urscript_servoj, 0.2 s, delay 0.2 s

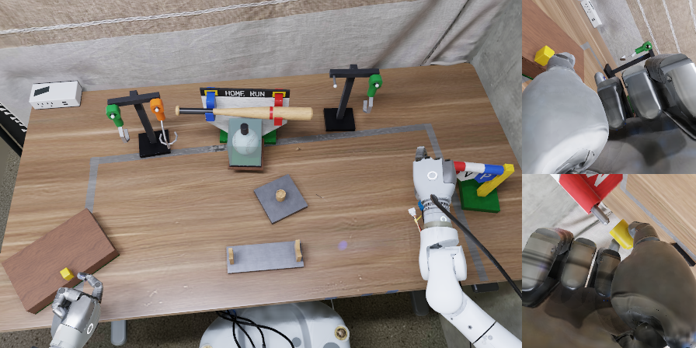R joints -73 -50 -16 -115 -79 -43 10, 559 -404 148, 56 -49 -67, -68 18 -71, 22, tips -48 -144 238, -45 -174 238, -21 -138 141, 0 -139 138, 20 -145 131. L joints 113 27 -34 -120 146 4 33, 371 458 137, 84 51 -16, 53 -83 15, 37, tips -54 137 236, -52 183 236, -21 140 139, 0 142 135, 20 148 127. Camera 115 69 1030, 47 -6 -88, -13 -99 0
servoj([-1.2730, -0.8642, -0.2764, -2.0070, -1.3715, -0.7558, 0.1736]) # right
rq_move(197) # right
set_thumb([-0.048, -0.144, 0.238]) # right
set_index([-0.045, -0.174, 0.238]) # right
set_middle([-0.021, -0.138, 0.141]) # right
set_ring([0.000, -0.139, 0.138]) # right
set_little([0.020, -0.145, 0.131]) # right
servoj([1.9705, 0.4687, -0.5933, -2.0891, 2.5460, 0.0764, 0.5794]) # left
rq_move(154) # left
set_thumb([-0.054, 0.137, 0.236]) # left
set_index([-0.052, 0.183, 0.236]) # left
set_middle([-0.021, 0.140, 0.139]) # left
set_ring([0.000, 0.142, 0.135]) # left
set_little([0.020, 0.148, 0.127]) # left

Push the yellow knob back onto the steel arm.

servoj([-1.2685, -0.8643, -0.2721, -2.0063, -1.3710, -0.7578, 0.1748]) # right
rq_move(255) # right
set_index([-0.045, -0.173, 0.238]) # right
rq_move(148) # left
set_thumb([-0.054, 0.138, 0.236]) # left
